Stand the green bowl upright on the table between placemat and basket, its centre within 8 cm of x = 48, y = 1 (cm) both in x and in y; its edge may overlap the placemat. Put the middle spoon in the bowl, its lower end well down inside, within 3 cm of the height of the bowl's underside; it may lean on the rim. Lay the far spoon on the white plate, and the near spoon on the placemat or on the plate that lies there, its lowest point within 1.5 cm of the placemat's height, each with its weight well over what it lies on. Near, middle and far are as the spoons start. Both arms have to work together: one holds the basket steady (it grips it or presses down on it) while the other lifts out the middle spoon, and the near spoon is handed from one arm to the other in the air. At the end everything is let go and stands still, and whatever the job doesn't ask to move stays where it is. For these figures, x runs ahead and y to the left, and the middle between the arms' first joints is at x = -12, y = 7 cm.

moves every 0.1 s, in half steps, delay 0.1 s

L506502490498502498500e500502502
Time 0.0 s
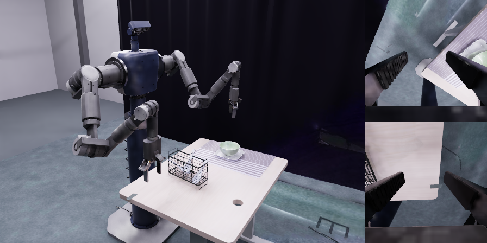C520 R465668523497600504440501420075e407634533 L582653694497600503510503401074e534629701

R494500498 L516512463496510494500e500506508
R494500498 L523522427492520490500e501514514
L519534397490526492500e501518520
L500544376486528493500e503520524
L472552367484528499500e501522526
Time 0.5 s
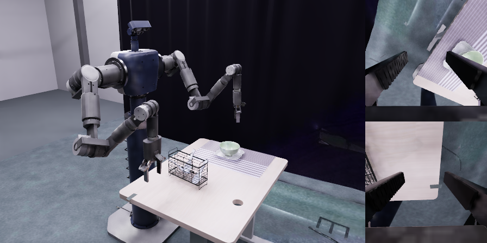C520 R465668523497600504440501420075e407634533 L588657674505600493496493400074e535631704

L446556371484528505500e501520526
L427554391487524511500e499518522
L428548419491516512500e499514518
L448532456496510510500e497510512
L476516489500506504500e498504504
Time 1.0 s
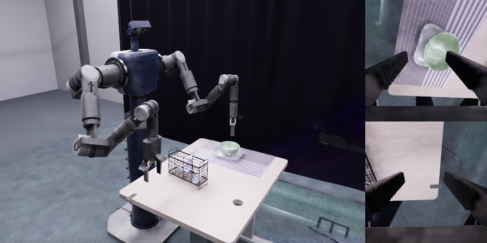C520 R465668523497600504440501420075e407634533 L575668645497598479477479405074e535635709

L490506500
L492504502
L494504502
L494504502
L496502500
hold
L498512506502500502470
L499522512502500502470
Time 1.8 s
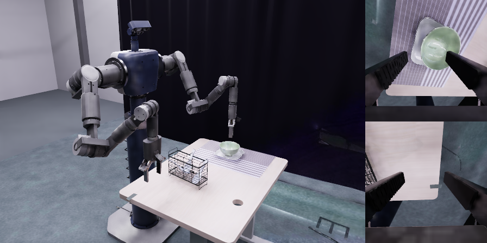C520 R465668523497600504440501420075e407634533 L573670644496598479476479405070e535636710

L500516508500500500479
L498518506e513508529
L498526504e516508535
L504520510
L502520504
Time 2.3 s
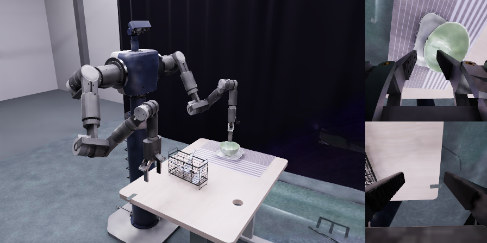C520 R465668523497600504440501420075e407634533 L573675645495598479476479405042e536638715

L498526500
L498522502
L498510502502500502460e511498513
L498502500502500500460e514496509
L504500502500500498470
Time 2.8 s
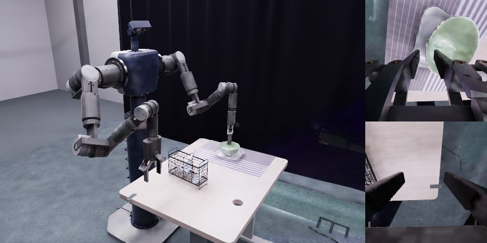C520 R465668523497600504440501420075e407634533 L572680646495598480476479405021e536640718

L502500500500500500489
L500500500500500500494
L500500500500500500494
L500500500500500500494
L500478500
L500456498
L489436475
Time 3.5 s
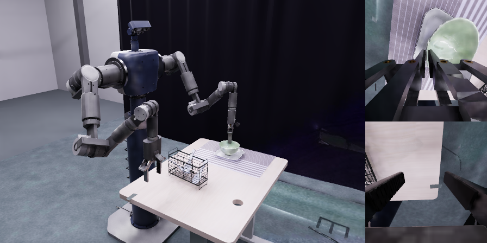C520 R465668523497600504440501420075e407634533 L573677647495598481476480405006e538638717

L474424455
L482450465e515472473
L495484488e514488499
hold
hold
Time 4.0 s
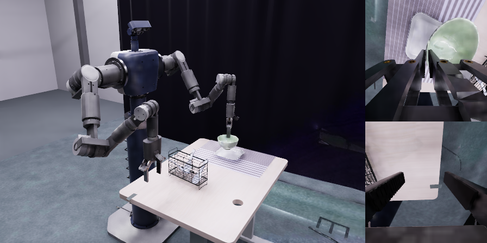C520 R465668523497600504440501420075e407634533 L569666640495598480476479405006e540633711

hold
L493500482e502494494
L471500435498504500494e507480478
L441504385496508500494e512462460
L414512358498506500494e512448447
L400524359e511438438
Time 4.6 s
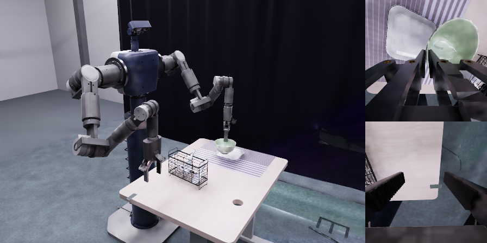C520 R465668523497600504440501420075e407634533 L561667623494597478475477406006e542628706

L401534377e509434438
L420538404504498498494e505438444
L445536435504496496494e500448454
L470522465502498496494e499466472
L491508488e499484488
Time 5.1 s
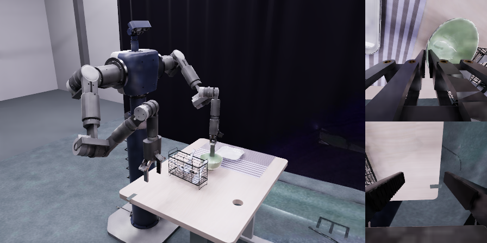C520 R465668523497600504440501420075e407634533 L540676597495598479476478405006e544614693

hold
hold
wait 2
L500510498
L500524498
L498526500502500500494
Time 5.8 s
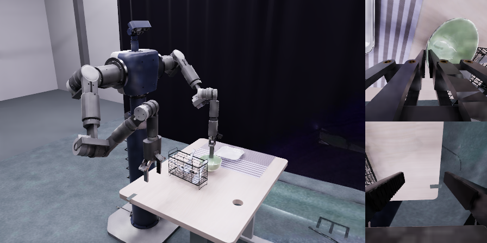C520 R465668523497600504440501420075e407634533 L539677595495598479476478405006e544613692

L498518502
L498510502e486514497
Re492494490 L500504500500500500524e486514497
Re492492490 L496502500500500502524
R498500496 L498500500500500502521
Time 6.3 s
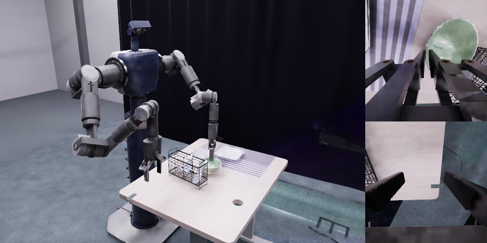C520 R465668524497600504440502420075e407634533 L539681595496598480476479405016e542615692

L500500500500500500506
hold
hold
hold
R524474509502490494487 L502470506
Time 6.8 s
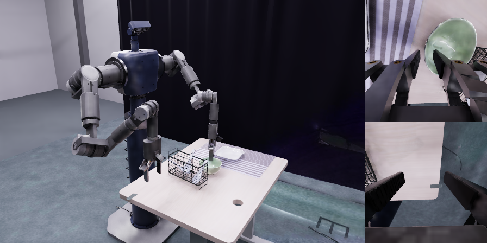C520 R465668524497600504440501420075e407633532 L539681595495598480476479405028e542615692

R547446520505478488487 L503438512
R557432523505474486491 L475420513486504505516
R559430521505476486500 L445416514473510511516
R559432521505476486500 L435422519471514515511
R559432523505476486500e537452484 L435424521471514515500
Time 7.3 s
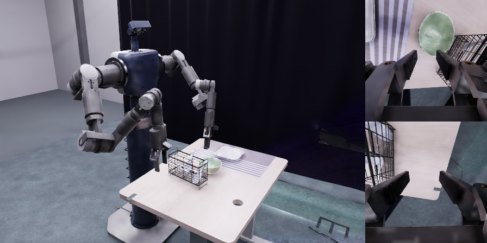C520 R476654528506600508457509410061e415626530 L531663598488594468472466410041e545617697

R559430523505476486500e535450482 L435422523471512515500
R553430516503476486500 L435424521471512515500
R532458509502486490500 L463456512484508507500
R510488502 L492492506e508498508
hold
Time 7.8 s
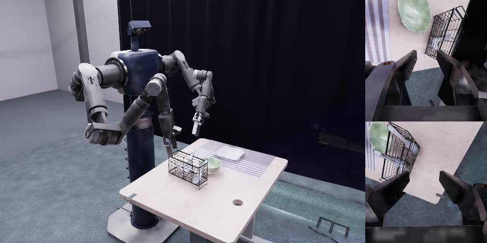C520 R488640532514598513476516404061e424616527 L516647602475584452469446422042e546625706

hold
hold
hold
L492504496498502502500e500504504
L473512483492512508500e495514512
L449520468481522515500e491526522
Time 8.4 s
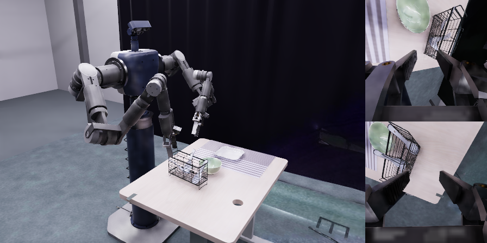C520 R488640532514598513476516404061e424616527 L516647602475583451469445423042e547625707

L438524455473526523500e487536531
L438524451467524525500e484540537
L450518450463516524500e482542541
L468516453463508520500e480540541
L488516459467502517500e482536537
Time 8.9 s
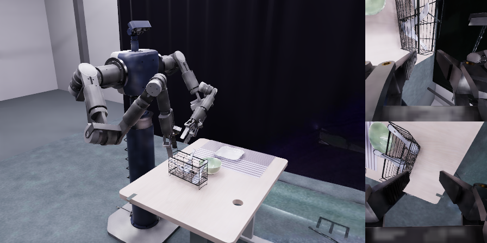C520 R488640532514598513476516404061e424616527 L500650587448557437467418454042e543634715

L501512468475498511500e485526529
L505512482486496507500e491516520
L502506496496498504500e496508510
L500504502
hold
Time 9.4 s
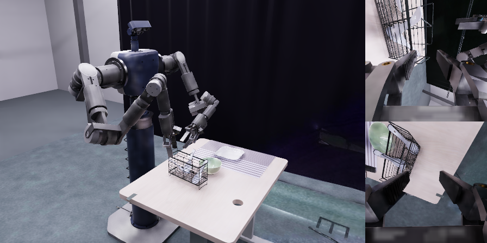C520 R488640532514598513476516404061e423616527 L500652582445542428473409467042e540639721

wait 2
R506502504500494500500e500498498
R521506515500478494500e496496494
R539512530501460486500e489494487
R550518548503448480500e481490481
R553520560507440478500e477486477
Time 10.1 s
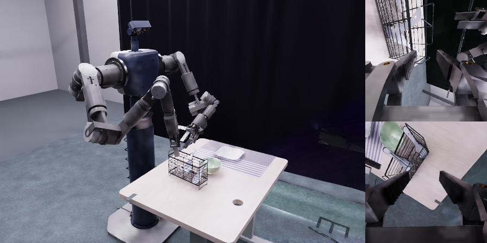C520 R495642539519596518500519402061e422616526 L500652582445542428473409467042e540639721

R549522570509438476500e475482475
R543522578513442475500e471482475
R535520574515450475500e469484475
R527518563515460477500e471484477
R520510551515468479500e475484481
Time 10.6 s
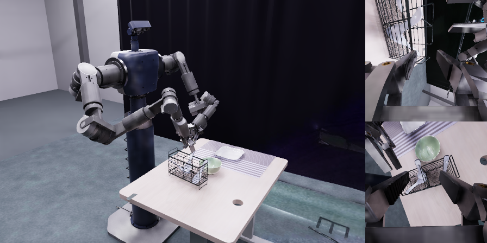C520 R508646560527587542556522420061e416612520 L500652582445542428473409467042e540639721

R515508533511480484500e481488485
R507506516506490492500e488492491
R500504504e496496496
hold
hold
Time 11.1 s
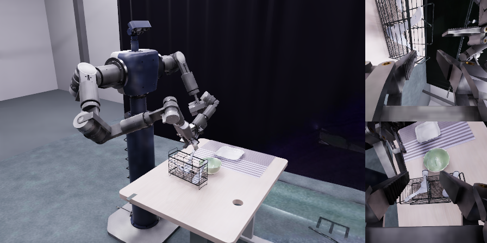C520 R510647566529581552568521430061e412610517 L500652582445542428473409467042e540639721

hold
hold
R502504502500500500472 L496508494500500500460
R502510502500500500472 L491518488500500500460
R502512504500500500480 L487520485500500500470
R502510504 L487518487500500500490
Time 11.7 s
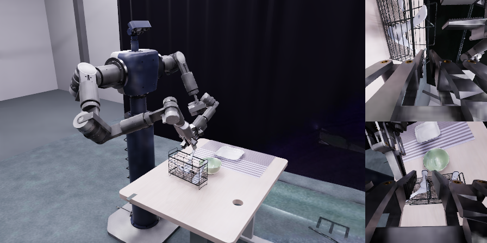C520 R511648566529581552568520430031e412610517 L499655580445542428474409467005e539640720

R500506502 L490510494
R502508502 L494512496
R502510504 L496516496
R502510506 L496518496
R502510504 L496518496
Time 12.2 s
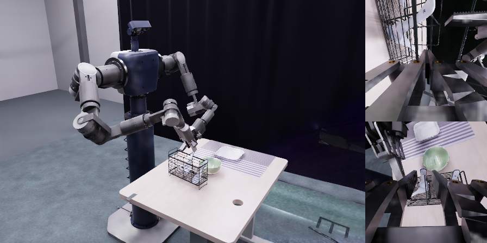C520 R511650566529581551568520429031e411611518 L498658579445543428474409467000e537641719

R502508504 L496514498
R502506504 L496510498
R502506504 L498510498
R502508506 L500508500
R502510506 L500510502
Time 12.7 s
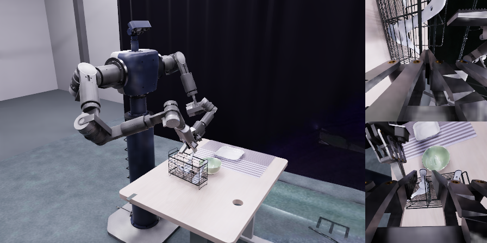C520 R512652567529581551568520429031e412612518 L497661578445542428474409467000e536642719

R502508506500502500500 L500510500
R502506504 L500510500
R502506504 L500510500
R502506504 L500510502
R502506504 L500506502
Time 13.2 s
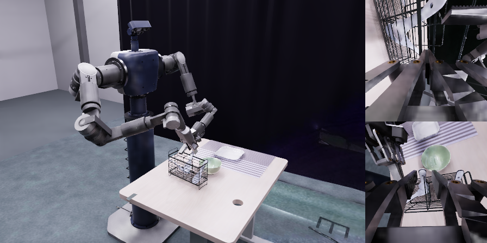C520 R512654568530581551567520429031e411613519 L496662577445541428474409468000e535642719

R500506504 L500506502
R500504502 L500506502
R502504502 L500506502
R502504504 L500506502
R502504504 L500506502
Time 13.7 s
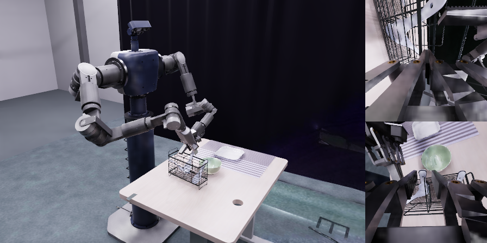C520 R513655569530581551567520429031e412613519 L496662577445541427474409468000e535642719

R500504504 L500506502
R502504504 L500506502
R502506502 L500506502
R500504502 L500506502
R500504504 L500506502
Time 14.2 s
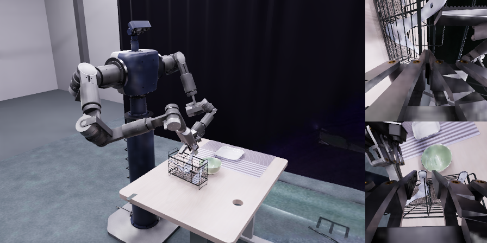C520 R513656570530581551567520429031e412614520 L496662577445541427474409468000e535642719

R502504502 L500506502
R500502502500500500470 L500506502
R500500502500500500470 L500506502
R500502500500500500482 L500506502
R500502500500500500485 L500506502
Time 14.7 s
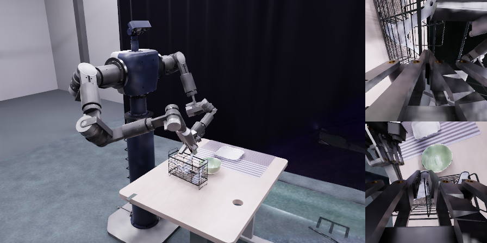C520 R513657570530581551567520429017e412614520 L496662577445541427474409468000e535642719

R500500500500500500485 L500506502
R500500500500500500485 L500506502
L500504502
L500506502
L500506502
L500504502
L500506502
L500506502
L500504502
L500506502
R498488502 L500506502
R494476502 L500506502
R490452498 L500506502
R490434492 L500504502
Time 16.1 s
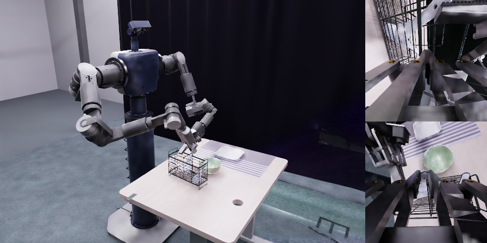C520 R512655571529581551567521429017e412614520 L496662577445541427474409468000e535642719

R496412492 L500506502
R500398494 L500506502
R504390496 L500506502
R504390496 L500506502
R504422496484500505490 L500504502
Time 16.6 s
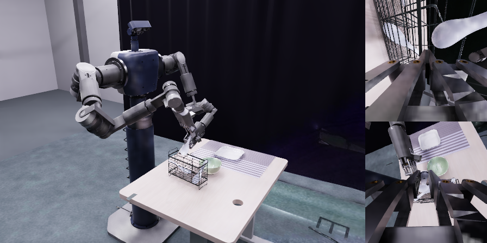C520 R510630569529581551567521429017e417602516 L496662577445541427474409468000e535642719

R504452496469500513490 L500506502
R506470504482498507490 L500506502
R506486506 L500504502
L500506502
L500506502
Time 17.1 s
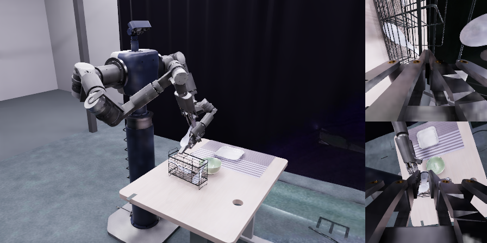C520 R511620570524588541566515427017e427590518 L496662577445541427474409468000e535642719

L500506502
L500506502
L500506502
L500506502
L500488502
L500470502
L523450523502502496532
L546438546504504492532
L558438553506502492526
L558438553506502492508
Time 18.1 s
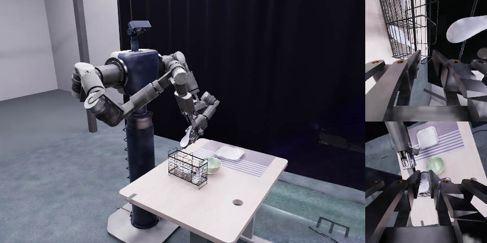C520 R511621570524588541566515427017e426590518 L501653584444546431471411465027e542637721

L560438555506502492500
L560438553504502492500
L560436553504502492500
L560436553506502492500
L560436553506502492500
